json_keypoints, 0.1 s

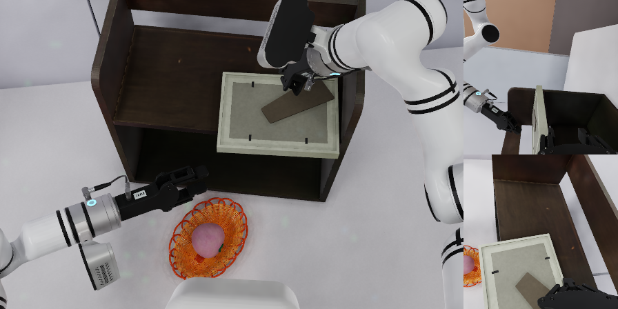R 510 -117 326, 43 26 -86, 87 -37 32, 0. L 362 30 243, 35 -93 -11, -11 8 -99, 44. Camera -3 1 1094, 43 -3 -90, -6 -100 0
{"right": {"points": [458.1, -149.2, 429.0, 501.3, -113.8, 322.3, 518.7, -121.2, 328.8]}, "left": {"points": [319.9, 141.9, 257.2, 358.1, 32.8, 211.7, 365.3, 27.7, 275.3]}}

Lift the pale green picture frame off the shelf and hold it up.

{"right": {"points": [452.3, -155.3, 438.1, 489.5, -116.3, 330.4, 507.1, -124.3, 335.4]}, "left": {"points": [332.7, 135.3, 265.0, 371.7, 23.5, 227.1, 374.8, 21.5, 292.0]}}
